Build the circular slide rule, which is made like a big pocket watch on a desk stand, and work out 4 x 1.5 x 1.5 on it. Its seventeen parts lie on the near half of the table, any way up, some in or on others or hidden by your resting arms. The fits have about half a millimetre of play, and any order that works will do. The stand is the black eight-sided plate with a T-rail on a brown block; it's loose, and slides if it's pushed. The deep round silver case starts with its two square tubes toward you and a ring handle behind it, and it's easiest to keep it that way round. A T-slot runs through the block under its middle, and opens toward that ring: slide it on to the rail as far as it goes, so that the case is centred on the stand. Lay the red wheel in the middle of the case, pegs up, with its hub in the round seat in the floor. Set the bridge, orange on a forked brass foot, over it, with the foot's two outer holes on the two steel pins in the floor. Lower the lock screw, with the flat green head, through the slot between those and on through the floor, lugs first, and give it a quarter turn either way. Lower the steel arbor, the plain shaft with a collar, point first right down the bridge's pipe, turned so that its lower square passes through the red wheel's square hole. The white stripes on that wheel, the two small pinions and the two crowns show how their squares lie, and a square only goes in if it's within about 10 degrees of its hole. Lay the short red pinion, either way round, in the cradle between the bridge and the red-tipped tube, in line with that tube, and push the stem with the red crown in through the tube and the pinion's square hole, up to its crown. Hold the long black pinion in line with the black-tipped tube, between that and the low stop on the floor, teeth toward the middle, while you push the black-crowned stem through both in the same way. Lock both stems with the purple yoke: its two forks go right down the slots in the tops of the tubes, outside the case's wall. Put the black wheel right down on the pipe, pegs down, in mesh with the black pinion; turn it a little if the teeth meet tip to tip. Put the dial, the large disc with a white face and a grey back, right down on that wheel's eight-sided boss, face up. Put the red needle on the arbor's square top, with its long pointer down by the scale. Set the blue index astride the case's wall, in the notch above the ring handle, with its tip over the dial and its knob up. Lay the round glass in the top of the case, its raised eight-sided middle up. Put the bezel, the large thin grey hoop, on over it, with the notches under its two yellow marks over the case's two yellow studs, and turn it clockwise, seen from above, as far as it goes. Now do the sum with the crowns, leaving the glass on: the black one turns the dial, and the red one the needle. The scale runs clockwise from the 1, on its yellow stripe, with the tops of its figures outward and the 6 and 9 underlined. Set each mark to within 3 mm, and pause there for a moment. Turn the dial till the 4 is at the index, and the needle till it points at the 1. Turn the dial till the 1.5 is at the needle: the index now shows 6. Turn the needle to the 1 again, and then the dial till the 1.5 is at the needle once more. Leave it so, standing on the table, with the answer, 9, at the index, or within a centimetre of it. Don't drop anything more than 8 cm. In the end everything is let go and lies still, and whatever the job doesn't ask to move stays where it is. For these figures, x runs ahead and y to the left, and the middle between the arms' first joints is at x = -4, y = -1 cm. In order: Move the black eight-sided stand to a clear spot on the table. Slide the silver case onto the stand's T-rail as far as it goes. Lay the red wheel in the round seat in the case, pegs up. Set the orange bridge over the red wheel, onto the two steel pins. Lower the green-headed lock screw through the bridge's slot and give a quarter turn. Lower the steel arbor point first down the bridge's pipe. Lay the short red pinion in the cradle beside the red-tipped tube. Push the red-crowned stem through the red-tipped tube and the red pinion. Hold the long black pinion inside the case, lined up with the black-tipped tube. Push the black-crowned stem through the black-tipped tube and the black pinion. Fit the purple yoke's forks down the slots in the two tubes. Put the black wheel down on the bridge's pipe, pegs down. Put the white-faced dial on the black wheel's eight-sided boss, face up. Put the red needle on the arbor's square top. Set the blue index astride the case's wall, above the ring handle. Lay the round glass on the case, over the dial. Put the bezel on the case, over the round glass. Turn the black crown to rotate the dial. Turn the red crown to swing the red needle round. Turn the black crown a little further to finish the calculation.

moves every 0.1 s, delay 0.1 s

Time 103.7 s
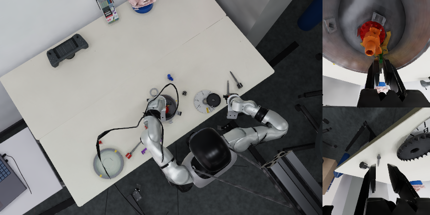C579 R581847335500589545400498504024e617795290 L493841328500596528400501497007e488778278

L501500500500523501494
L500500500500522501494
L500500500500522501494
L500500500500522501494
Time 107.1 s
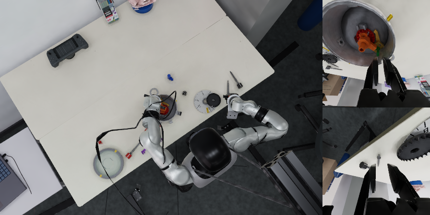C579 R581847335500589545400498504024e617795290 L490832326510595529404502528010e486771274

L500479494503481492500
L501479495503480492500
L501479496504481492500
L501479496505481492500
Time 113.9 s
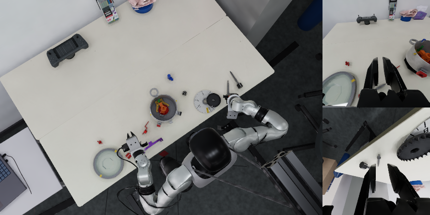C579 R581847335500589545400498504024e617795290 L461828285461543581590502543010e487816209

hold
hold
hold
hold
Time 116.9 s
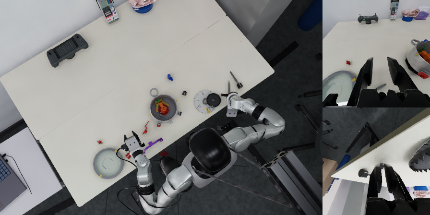C579 R582854339501590543400498506008e616798293 L458829284457545578587500548032e486816210

R475469505496509516493 L470521490491483490500
R472470505494511518493 L467523489490483489500
R469472505493512520493 L467523489490482489500
R468474505492512520493 L466524488490482489500
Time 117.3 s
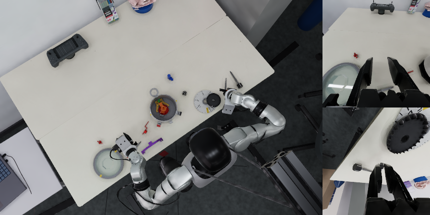C579 R573844340488592537404480518008e615796296 L447835281448558563575496566032e482817216

R468477505491512519493 L467524488490482489500
R467480504490512519493 L466523487490481490500
R468483502488512518493 L467523487489481490500
R467484502487511518493 L467522487490481490500
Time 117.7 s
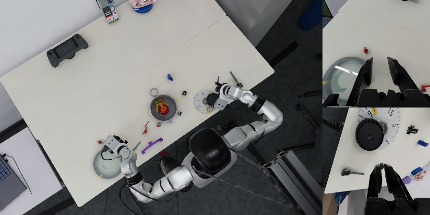C579 R561836341471591530413462532008e612795301 L435842278443570544558496582032e478816223

R466484501486510517493 L469522488490483490500
R466485500484510517493 L471521488491483490500
R465484499483509517493 L481513491493489494500
R465484498482509516493 L492507493496495497500
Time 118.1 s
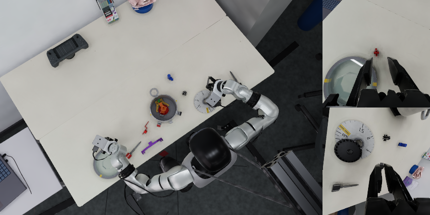C579 R548830342454587518427451547008e607796307 L426849276445580526541498591032e474814231

R464485496481508515493 L498501497
R464484495481507513493 L498497501
R476490497487504508493 L498497501
R477490496487503507493 L498496501
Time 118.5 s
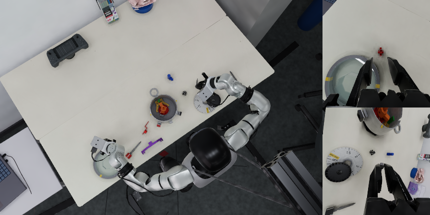C579 R535824340441580504438451561008e600799314 L426850274446581524540500592032e474814232

R472486495485503508493 L498496501
R474485495488502508493 L499497501
R475486494487502507493 L499497501
R471483492485502508493
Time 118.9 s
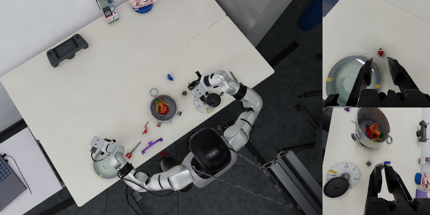C579 R527821338435575493443457570008e593801318 L425850274446580524540500592032e474814232

R473483494487501507493e481496511
R475485491486500505493e481494510
R472482489484499505493
R474484488486499505493
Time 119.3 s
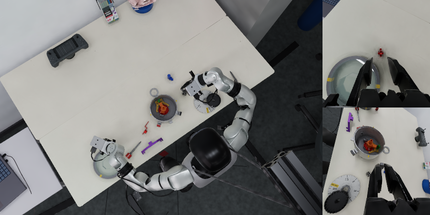C579 R519816334430569481445464576008e587801321 L425849275445580524540500592032e473813232

R476485486485498503493
R473483483484497503493
R475482484486497503493
R478488483486497501493
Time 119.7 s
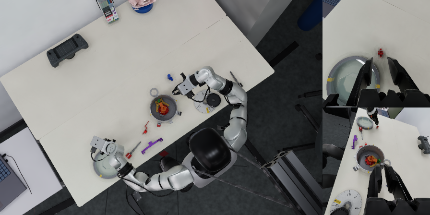C579 R508811328428560464443479580008e577801323 L425849275445580524540500592032e473813232

R479491481486496500493e481492504
R479491480487495500493e481492503
R484496483490496499493
R486499485492497499493
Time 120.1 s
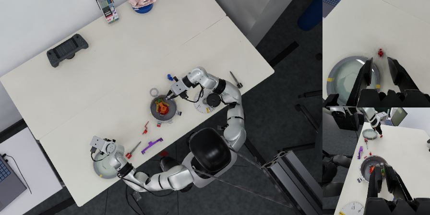C579 R502811322431554452439493579008e571800324 L425849275445580524540500592032e473813232

R488499488494497500493
R490497491496498501493
R494498496
R495500497
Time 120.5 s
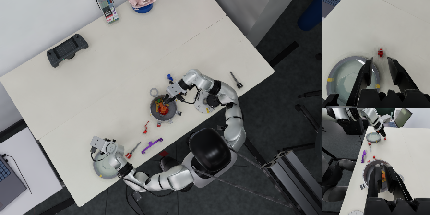C579 R500813318433551447438500578008e568802324 L425849275445580524540500592032e473813232

R496502499
R496502499
R497502500
R497501499
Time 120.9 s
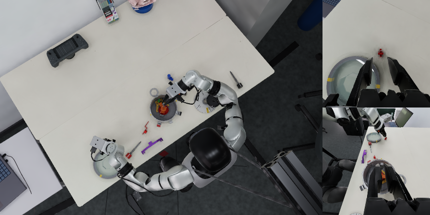C579 R500815318433551446437500578008e569803323 L425849275445580524540500592032e473813232

R497498499
R496495499e499494502
R496495499e499493502
R497493499
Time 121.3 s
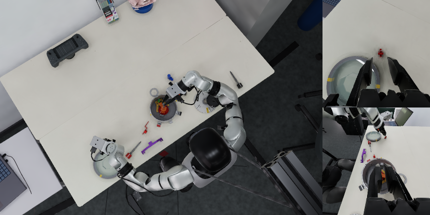C579 R499816318433551447437500578008e569803323 L425849275445580524540500592032e473813232

R498494499
R498496500
R499497500
hold
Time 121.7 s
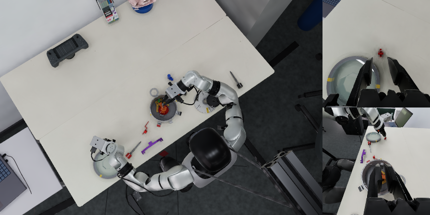C579 R499815318432551447437498578008e569802324 L425849275445580524540500592032e473813232

hold
hold
hold
R500501499500499499493
R501502498
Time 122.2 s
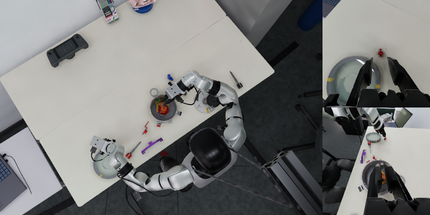C579 R499815318433551447437498578008e569802324 L425849275445580524540500592032e473813232

R501502499
R500502499
R500504499
R500506499
R501507499
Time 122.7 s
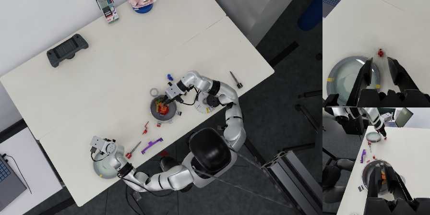C579 R499815318433551446437498577008e569802324 L425849275445580524540500592032e473813232

R501508500
R500508500
R500509500
R500510501
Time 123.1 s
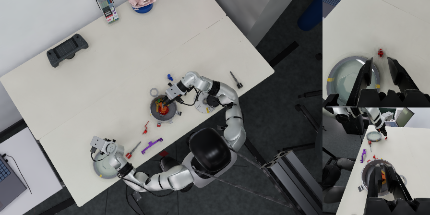C579 R499817317433551446436498577008e569803323 L425849275445580524540500592032e473813232

R500511501
R500510501
R500511500
R500511501
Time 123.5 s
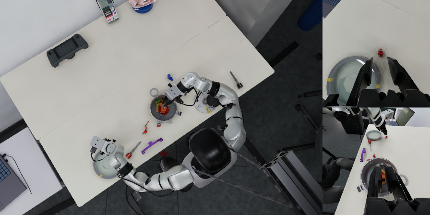C579 R499820317433551446436498577008e569804323 L425849275445580524540500592032e473813232

R500511501
R500511501
R500511501
R500510501
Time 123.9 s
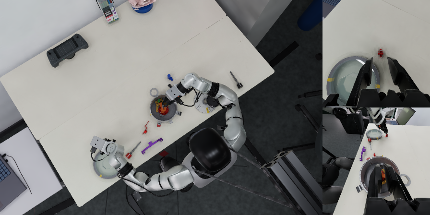C579 R499822317433551446436498577008e569805322 L425849275445580524540500592032e473813232

R500511501
R500511501
R499511500
R499511500
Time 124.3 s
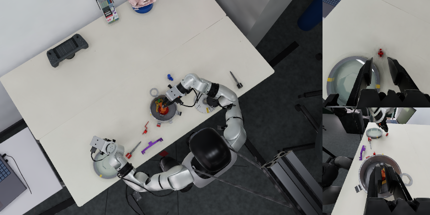C579 R499825317433551446436499577008e570807322 L425849275445580524540500592032e473813232

R499511501
R500510501
R500510501
R499511500
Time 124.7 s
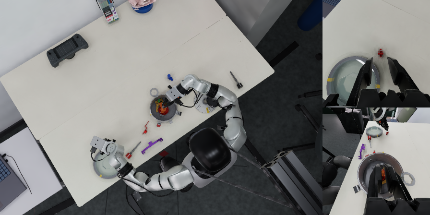C579 R499828317433551446436499577008e570808321 L425849275445580524540500592032e473813232

R499511500
R499511500
R499511500
R499510501
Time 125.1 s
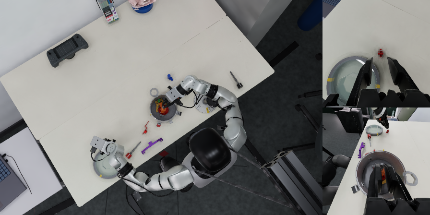C579 R499831317433551446436499577008e570809321 L425849275445580524540500592032e473813232

R499510501
R499511500
R500500500500500500493
R500500500
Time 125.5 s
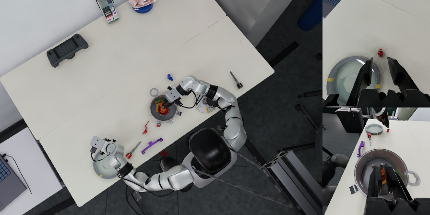C579 R499832317433551445436499577008e569810321 L425849275445580524540500592032e473813232

hold
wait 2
R500498500
R500495500
R500495499500492499493
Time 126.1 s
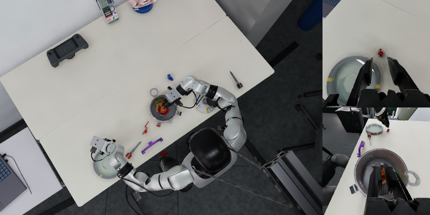C579 R499832317434551445436499577008e568809321 L425849275445580524540500592032e473813232

R500496498501484498493
R500502500501487498493
R501506499500493498493
R501506500
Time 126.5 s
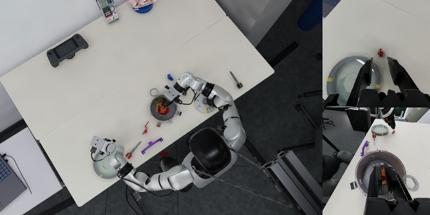C579 R499831317442552437426499567008e564807321 L425849275445580524540500592032e473813232

R501503499
R500503499
R500502499
R500502499
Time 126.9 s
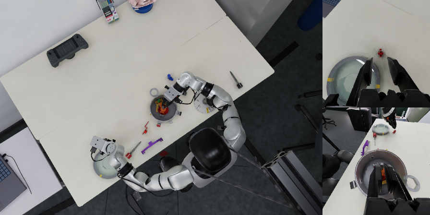C579 R499831317443552437426499567008e564807321 L425849275445580524540500592032e473813232

R500502499
R500502499
R500502499
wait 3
R500501500
R501504500
R501507500
R501509500
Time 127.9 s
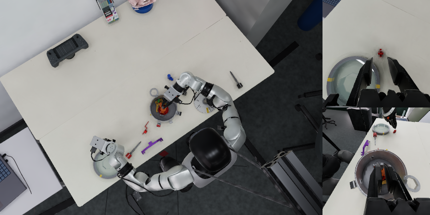C579 R499831317443552436425499566008e563807321 L425849275445580524540500592032e473813232

R500511500
R500500500500500500493
R500500500
R500500499
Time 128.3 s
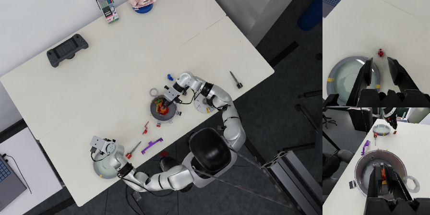C579 R498831317443552436425498566008e563807321 L425849275445580524540500592032e473813232

hold
hold
R501502499
R501504499
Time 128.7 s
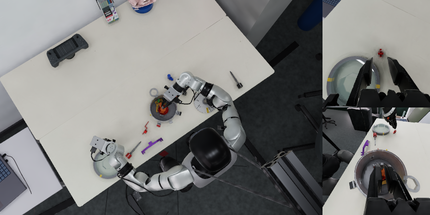C579 R498831317443552436425499566008e563807321 L425849275445580524540500592032e473813232

R501506500
R501508500
R501510500
R500500500500500500493
hold
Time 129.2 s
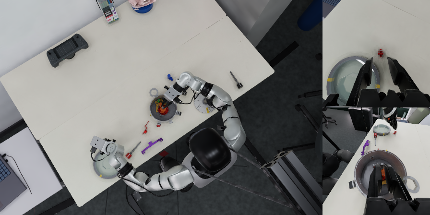C579 R498831317443551436424497565008e563808321 L425849275445580524540500592032e473813232

hold
hold
hold
R501497500
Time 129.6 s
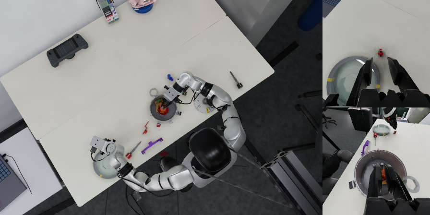C579 R498831317443552436424498565008e563808321 L425849275445580524540500592032e473813232

R501495500
R501495500500506500493
R501495500500512500493
R501495499499516501493
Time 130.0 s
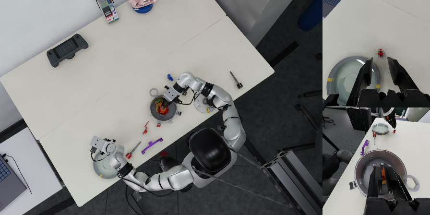C579 R498831317440553440429498570007e565808321 L425849275445580524540500592032e473813232

R500494499499517501493
R500494499499517501493
R500493499499517500493e517500500
R501495499499511501493e512499500
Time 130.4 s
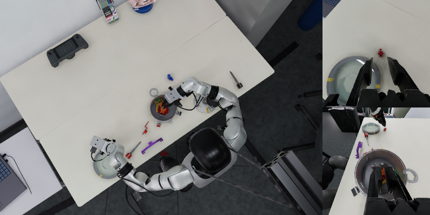C579 R499831317429554455446499584007e572810321 L425849275445580524540500592032e473813232

R501497499499504501493
hold
hold
hold
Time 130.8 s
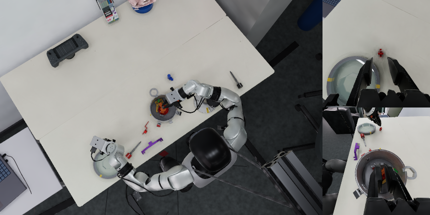C579 R499831317427554458449499586007e574809321 L425849275445580524540500592032e473813232

R500498500
R501498500
R501498500
hold
hold
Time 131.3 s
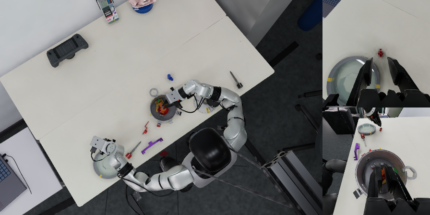C579 R499831317427553457449499586007e574809321 L425849275445580524540500592032e473813232

hold
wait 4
R500503500
R500506500
R500508500
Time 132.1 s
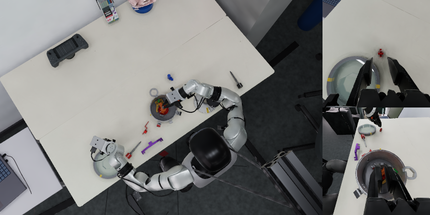C579 R499831317426552457449499586007e574810321 L425849275445580524540500592032e473813232

R500509500
R499510500
R499510500
R500510500
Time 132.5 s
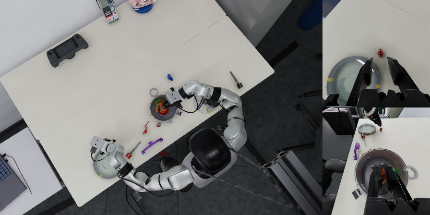C579 R499832317426552457449499586007e574810320 L425849275445580524540500592032e473813232

R500507500
R500506500
R500506500
R499506500
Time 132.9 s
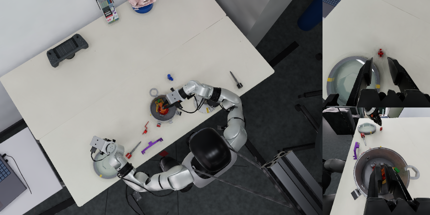C579 R499833317426552457449499586007e574811320 L425849275445580524540500592032e473813232

R499506500
R500500500500500500493
hold
hold
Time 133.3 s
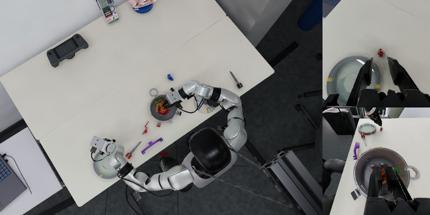C579 R499833317426551456449499586007e574811320 L425849275445580524540500592032e474814232

hold
R500500501500500500514 L497508503502500501500
R500501501500500500512 L495514505504500501500
R500501501500500500509 L494518504504500501500
L496514501
L496512501
